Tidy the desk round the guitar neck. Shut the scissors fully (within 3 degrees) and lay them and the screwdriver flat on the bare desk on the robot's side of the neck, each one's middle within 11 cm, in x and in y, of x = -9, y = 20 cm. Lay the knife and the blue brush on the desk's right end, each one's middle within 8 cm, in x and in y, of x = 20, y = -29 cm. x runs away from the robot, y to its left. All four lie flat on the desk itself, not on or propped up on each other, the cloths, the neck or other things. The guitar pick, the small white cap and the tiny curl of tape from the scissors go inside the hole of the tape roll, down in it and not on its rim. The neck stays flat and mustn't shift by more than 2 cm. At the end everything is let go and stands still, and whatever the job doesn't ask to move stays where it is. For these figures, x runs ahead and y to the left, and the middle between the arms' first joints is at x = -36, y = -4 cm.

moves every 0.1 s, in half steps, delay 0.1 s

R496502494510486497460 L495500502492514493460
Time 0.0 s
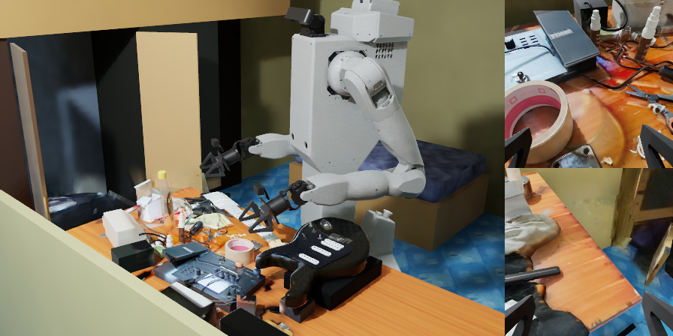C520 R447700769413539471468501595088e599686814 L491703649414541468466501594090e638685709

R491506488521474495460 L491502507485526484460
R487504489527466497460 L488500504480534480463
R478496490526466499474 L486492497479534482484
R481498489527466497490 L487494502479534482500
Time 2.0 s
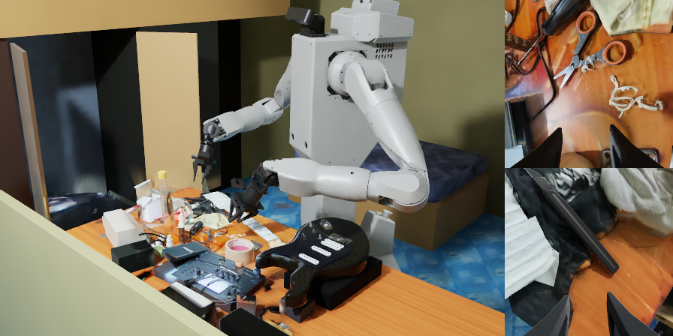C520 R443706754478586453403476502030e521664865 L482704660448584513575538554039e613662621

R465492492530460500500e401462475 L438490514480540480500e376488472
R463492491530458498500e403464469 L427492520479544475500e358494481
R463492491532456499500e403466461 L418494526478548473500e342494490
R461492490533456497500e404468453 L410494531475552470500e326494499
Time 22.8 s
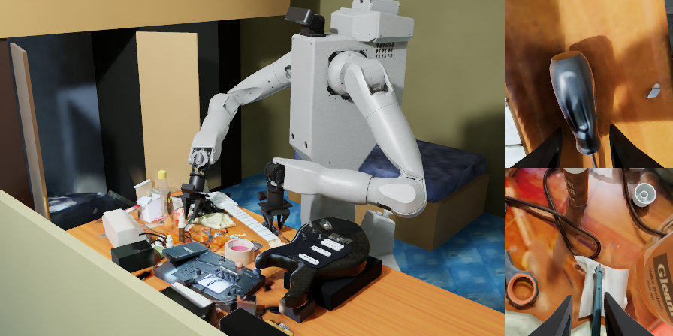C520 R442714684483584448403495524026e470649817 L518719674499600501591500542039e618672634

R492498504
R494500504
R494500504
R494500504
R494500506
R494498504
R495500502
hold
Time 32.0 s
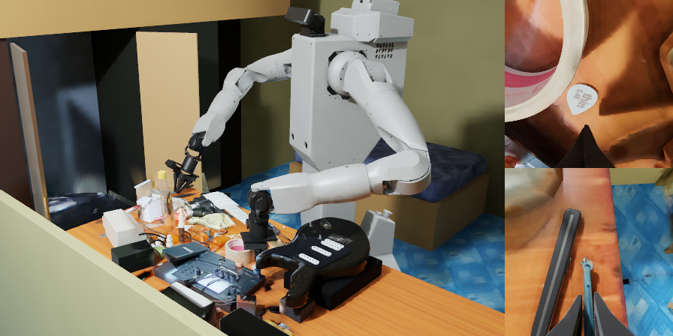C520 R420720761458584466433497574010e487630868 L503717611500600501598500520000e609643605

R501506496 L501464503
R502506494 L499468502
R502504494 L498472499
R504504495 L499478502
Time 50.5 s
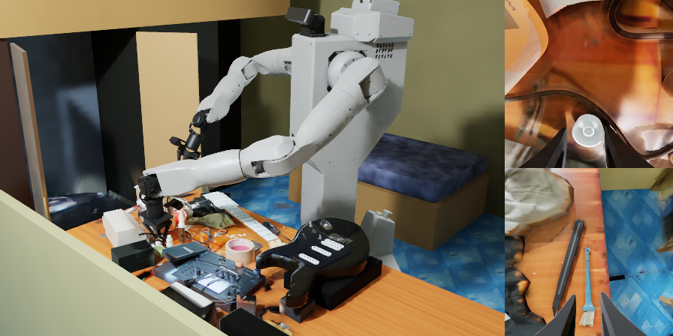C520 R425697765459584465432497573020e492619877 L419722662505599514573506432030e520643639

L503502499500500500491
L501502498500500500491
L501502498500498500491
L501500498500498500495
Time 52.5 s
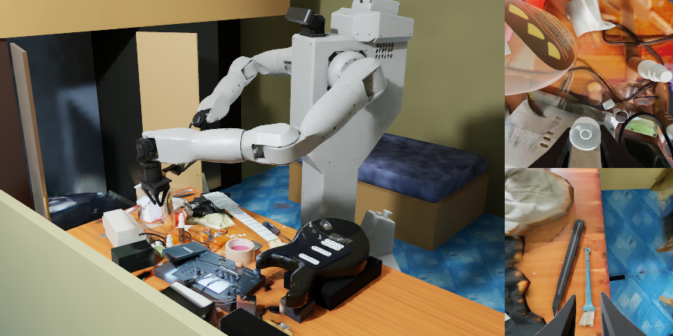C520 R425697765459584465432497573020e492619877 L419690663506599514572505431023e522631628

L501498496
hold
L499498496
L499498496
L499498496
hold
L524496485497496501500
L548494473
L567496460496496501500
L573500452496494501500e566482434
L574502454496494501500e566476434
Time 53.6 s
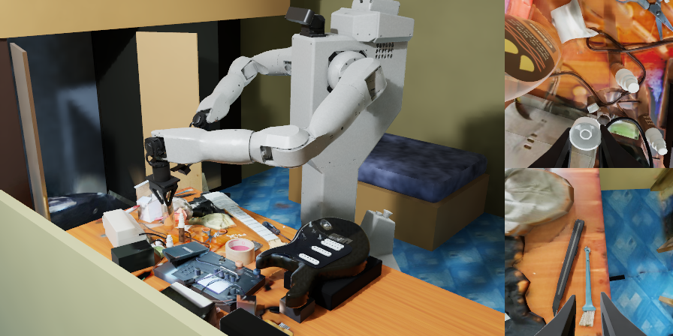C520 R425697765459584465432497573020e492619877 L428689659505599513574505432023e528630621

L549498469
L542492471497498501500
L549492469497496503500
L566500471497496503500
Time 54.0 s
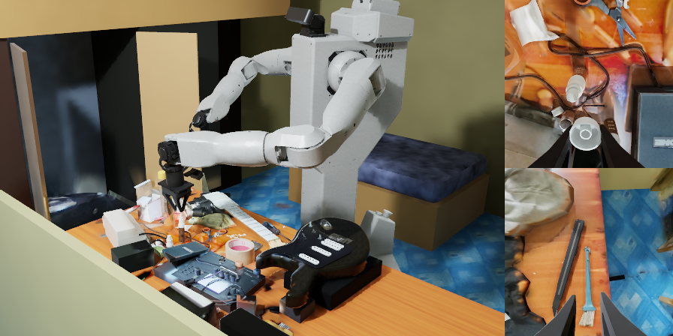C520 R425697765459584465432497573020e492619877 L439690653505599510575503434023e539628612

L547502470e544480465
L551512463496496499500e546480468
L558510463494496500500
L563498467497496503500
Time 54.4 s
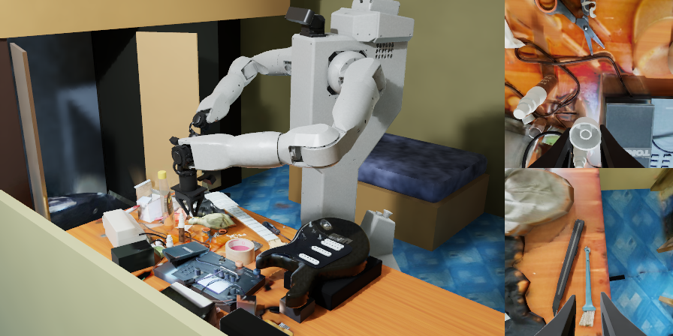C520 R425697765459584465432497573020e492619877 L450693648505600508577501436023e548625606

L543500475
L548512468496496501500
L556520467496496501500
L570522472497496501500
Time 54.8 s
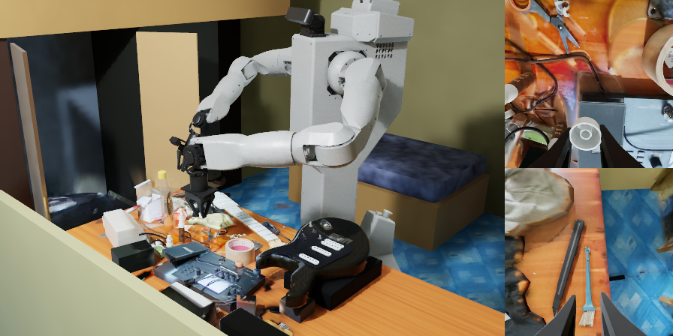C520 R425697765459584465432497573020e492619877 L458692642502600506578502437023e558623601

L551518476
L549518469496496499500
L556522469496496501500
L566524471496496501500
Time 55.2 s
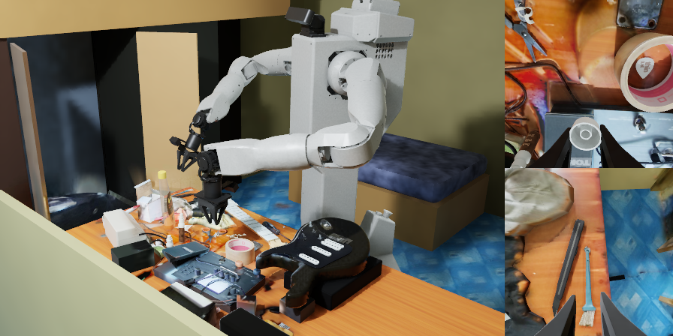C520 R425697765459584465432497573020e492619877 L468696637502600504579501439023e568622598

L551520476
L551520471496496499500
L555522471496496501500
L566524471497496503500
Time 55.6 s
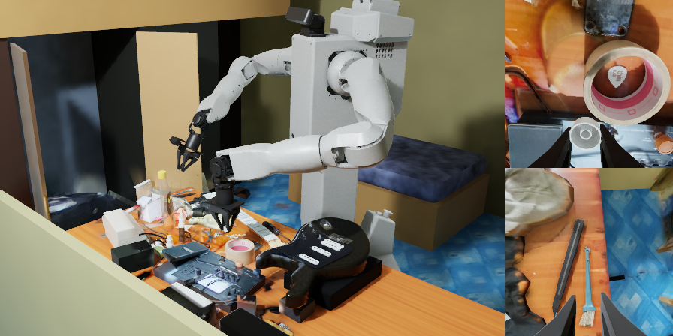C520 R425697765459584465432497573020e492619877 L478699633501600502580500440023e577621595

L551520476
L533534480
L513542492
L508544501
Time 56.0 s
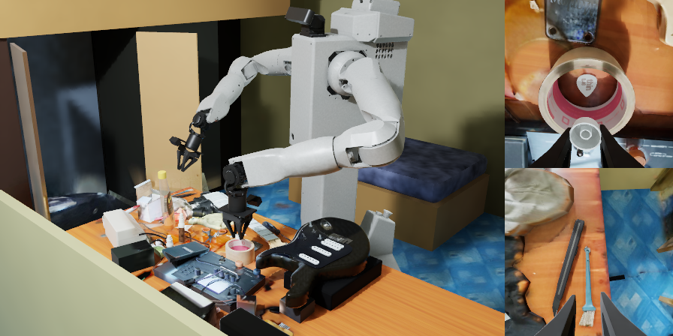C520 R425697765459584465432497573020e492619877 L486704628500600500581500442023e585620594

L509530499
L504524499
L498524499
L497522501
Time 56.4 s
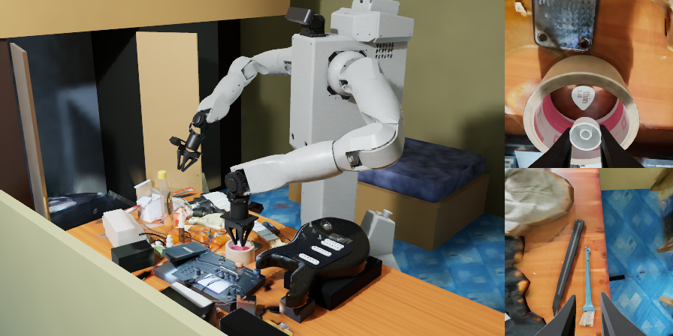C520 R425697765459584465432497573020e492619877 L488710628500600500581500442023e585621594

L501522503
L501520503
L499518502
L499516502
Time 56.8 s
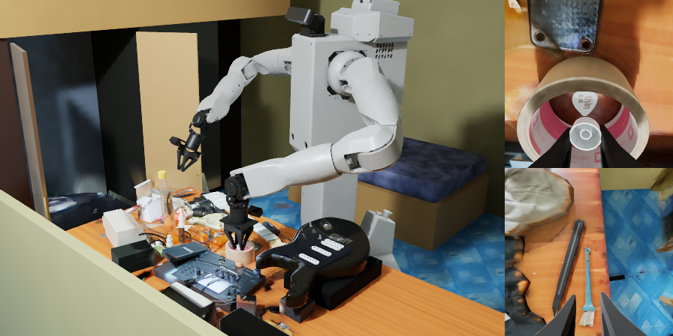C520 R425697765459584465432497573020e492619877 L487714628500600500581500442023e584623595

L500516500
L500514500
L500510500498500499514
L499506502498500499508
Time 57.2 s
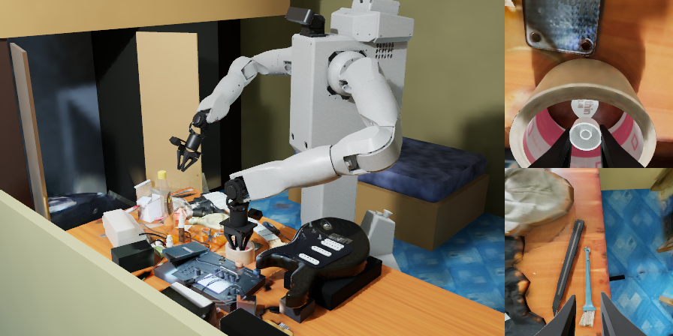C520 R425697765459584465432497573020e492619877 L487716628500600500581500442023e584624595

hold
hold
hold
hold
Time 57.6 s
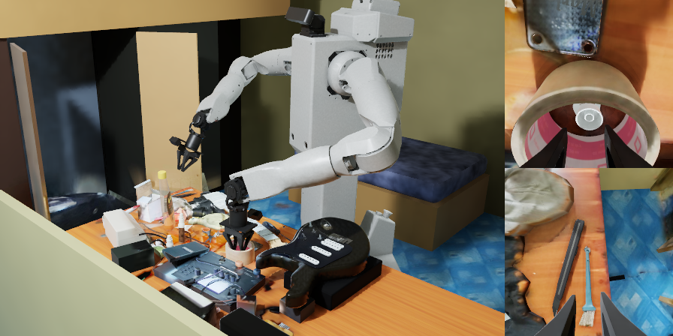C520 R425697765459584465432497573020e492619877 L487716629500600500581500442031e583624595

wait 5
L500470500
L500442500
L486440527504500506500
L465446545508500513500
L466462554509502512500
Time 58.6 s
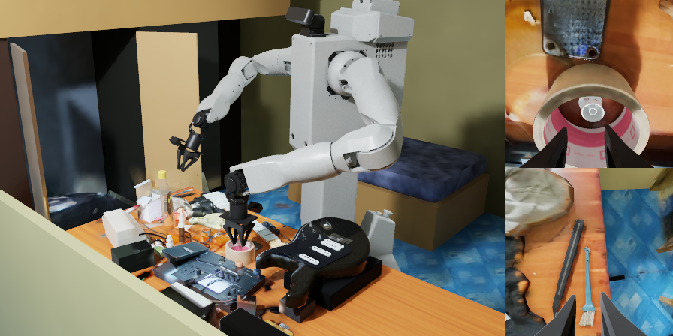C520 R425697765459584465432497573020e492619877 L487711631501600501581500442031e584622595

L470482566509502512500
L463492574510502514500
L463500578510502512500
L477500553506502506500e483526511
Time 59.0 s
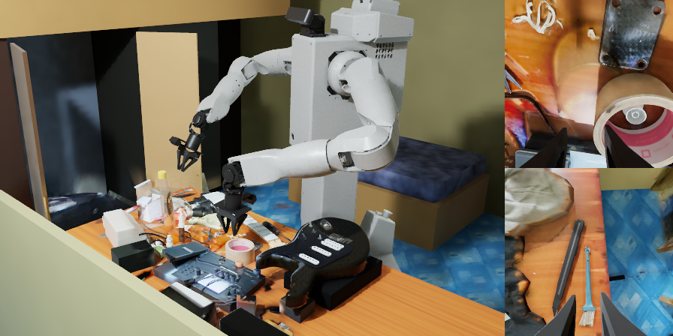C520 R425697765459584465432497573020e492619877 L479706642491599507581512443031e580624596

L477500553507502509500e485528512
L473504563509502512500
L471506575510502512500
L479504558508504507500
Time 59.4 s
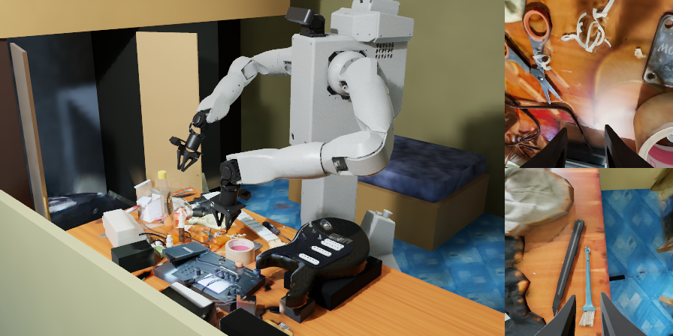C520 R425697765459584465432497573020e492619877 L474706651484598510580519443031e577628597

L478504554508504507500
L476508549505502508500
L475512551505500508500
L482510544506502506500
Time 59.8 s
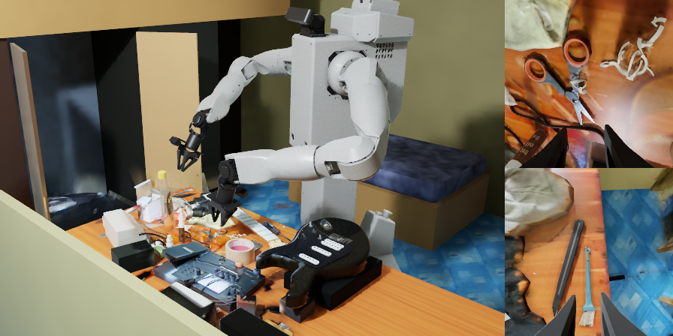C520 R425697765459584465432497573020e492619877 L469707663478596516578527443031e573632600

L491516526
L498522506
L501524496e505518508
L501520496e506516506
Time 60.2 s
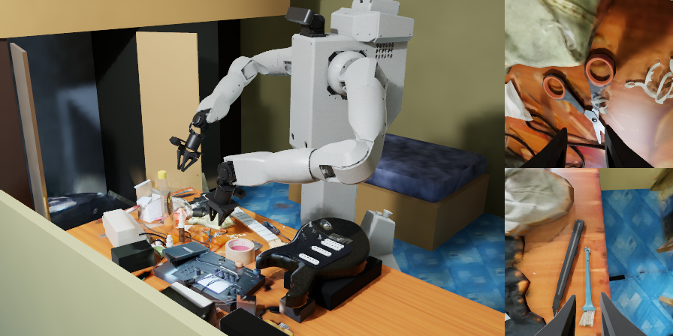C520 R425697765459584465432497573020e492619877 L467711668476595519576531443031e570635602

L503518499
L505518504
L499514504
L499510502
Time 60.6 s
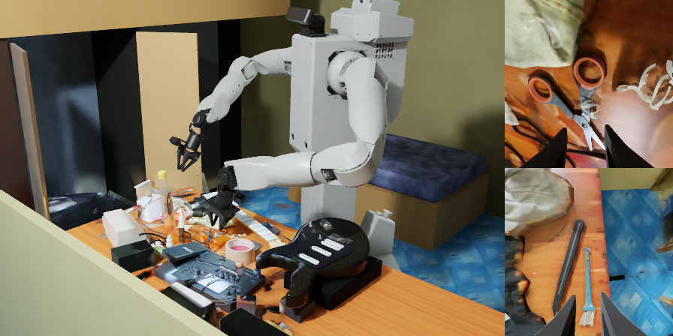C520 R425697765459584465432497573020e492619877 L467714667476595518577530444031e571637603

L499508502
L501506503
L499504502
hold
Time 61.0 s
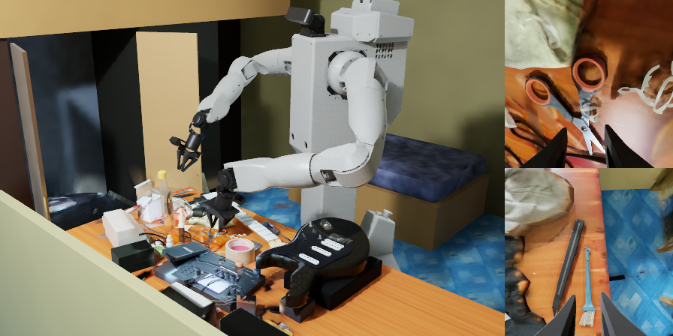C520 R425697765459584465432497573020e492619877 L467715667476595518577530444031e571638603

hold
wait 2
L499512502
L499526504
L501528504
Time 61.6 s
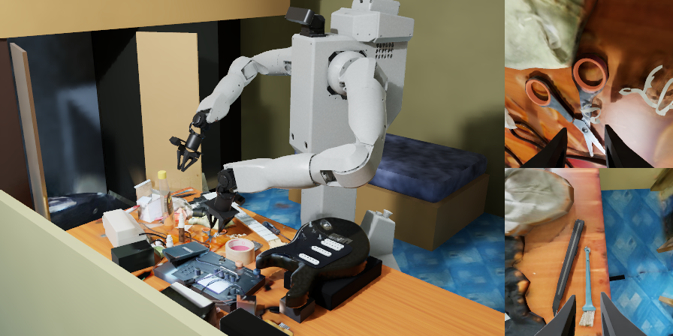C520 R425697765459584465432497573020e492619877 L466717667475595518577531444031e571638604

L504522506
L501512503
L498510499
L498510499
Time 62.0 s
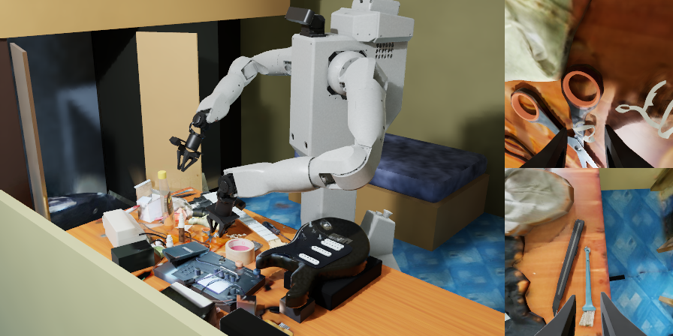C520 R425697765459584465432497573020e492619877 L467721668476595518577530444031e570640605

L500510500
L500506500500500500495
L500506500500500500495
L502506501500500500492
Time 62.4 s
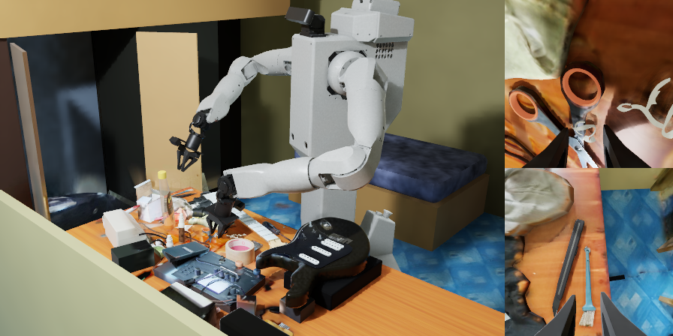C520 R425697765459584465432497573020e492619877 L466721667476595518577530443027e570640605

L502504501500500500492
L502504501500500500492
L501504503500500500493
L502502501500500500495
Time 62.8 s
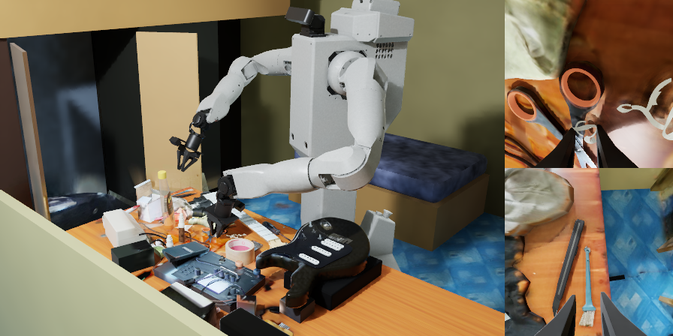C520 R425697765459584465432497573020e492619877 L466722667475595518577531443017e570640605

L502502501500500500494
L504504501500500500495
L504502501501498498495
L504482501501500498506
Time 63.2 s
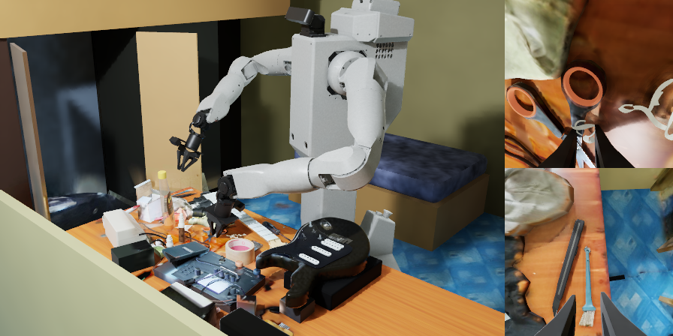C520 R425697765459584465432497573020e492619877 L466722668475595518576531443015e570640605

L504460501
L501426498
L496400499
L489424490
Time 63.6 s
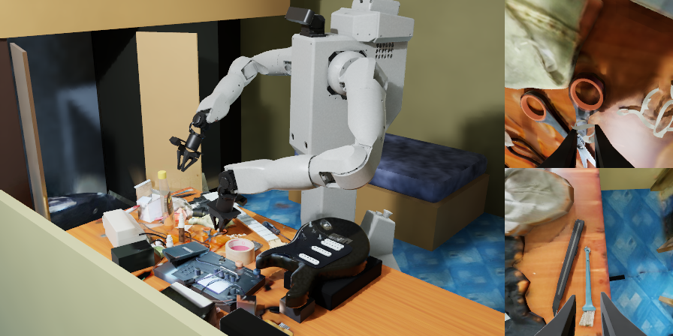C520 R425697765459584465432497573020e492619877 L468715670478596520576529443015e570639604

L491466490
L501498496
L509506499
hold
